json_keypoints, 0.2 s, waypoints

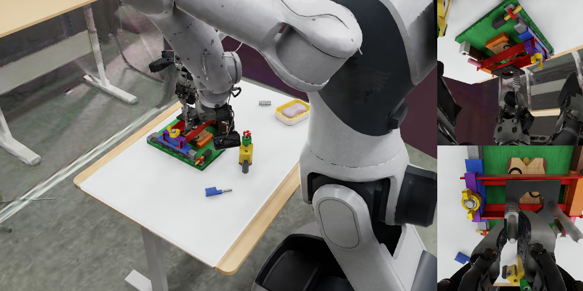R 471 16 170, 25 0 -97, -1 -100 0, 10. L 308 124 202, 28 -23 -93, 63 78 -1, 108. Camera -219 846 883, 43 -64 -64, -83 -56 0
{"right": {"points": [441.2, 15.8, 286.4, 471.2, 31.0, 170.2, 470.7, 0.6, 170.1]}, "left": {"points": [274.1, 151.7, 314.3, 347.9, 173.4, 202.0, 267.1, 73.8, 202.9]}}

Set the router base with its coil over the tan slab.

{"right": {"points": [440.0, 21.8, 287.9, 471.9, 32.0, 172.2, 472.0, 12.0, 172.2]}, "left": {"points": [274.0, 151.8, 314.1, 348.4, 174.1, 202.0, 267.0, 73.4, 202.8]}}
